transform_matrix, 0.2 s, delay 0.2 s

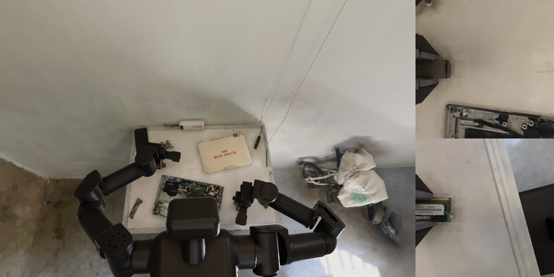R 229 -225 26, -2 0 -100, 24 97 -1, 28. L 451 200 31, -1 0 -100, -99 15 1, 23. Camera -3 -30 1266, 44 -3 -90, -3 -100 2
right matrix: -0.971 0.238 -0.017 0.229 0.238 0.971 -0.004 -0.225 0.016 -0.009 -1.000 0.026; gripper: 0.028
left matrix: -0.151 -0.989 -0.005 0.451 -0.989 0.151 0.005 0.200 -0.004 0.006 -1.000 0.031; gripper: 0.023

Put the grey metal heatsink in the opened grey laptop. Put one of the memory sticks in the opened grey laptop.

right matrix: -0.992 0.126 -0.004 0.225 0.126 0.992 0.008 -0.196 0.005 0.007 -1.000 0.062; gripper: 0.000
left matrix: -0.413 -0.911 -0.001 0.440 -0.911 0.413 -0.006 0.194 0.006 -0.002 -1.000 0.057; gripper: 0.000
